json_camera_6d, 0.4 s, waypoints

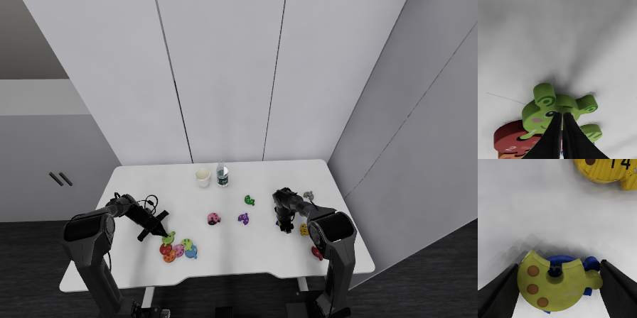R 204 286 914, 19 66 73, 14 72 -68, 61. L -313 320 870, 51 70 50, 66 -69 30, 0. Camera 880, 1 -69 -72
{"right": {"position": [0.204, 0.286, 0.914], "rotation": [0.972, -0.230, -0.045, 0.139, 0.720, -0.680], "gripper": 0.061}, "left": {"position": [-0.313, 0.320, 0.870], "rotation": [-0.555, -0.177, 0.813, 0.659, -0.690, 0.299], "gripper": 0.000}}

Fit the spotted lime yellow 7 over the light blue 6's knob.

{"right": {"position": [0.205, 0.278, 0.903], "rotation": [0.974, -0.223, -0.046, 0.138, 0.740, -0.658], "gripper": 0.050}, "left": {"position": [-0.314, 0.324, 0.872], "rotation": [-0.557, -0.180, 0.811, 0.665, -0.682, 0.305], "gripper": 0.000}}
